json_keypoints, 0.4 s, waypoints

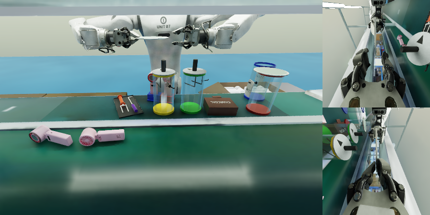R 294 -117 383, 9 100 0, -1 0 100, 4. L 294 53 383, 9 -100 0, 0 0 -100, 34. Camera 1059 6 441, -87 -2 -50, -2 100 -1
{"right": {"points": [282.8, -236.4, 383.1, 293.6, -116.9, 371.0, 293.4, -116.8, 395.1]}, "left": {"points": [283.5, 172.8, 382.2, 294.1, 53.2, 355.5, 294.0, 53.4, 409.8]}}

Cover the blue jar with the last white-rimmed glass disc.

{"right": {"points": [284.9, -236.3, 383.1, 295.6, -116.8, 373.1, 295.4, -116.8, 393.1]}, "left": {"points": [285.9, 156.9, 382.4, 296.4, 37.3, 356.0, 296.3, 37.4, 409.3]}}
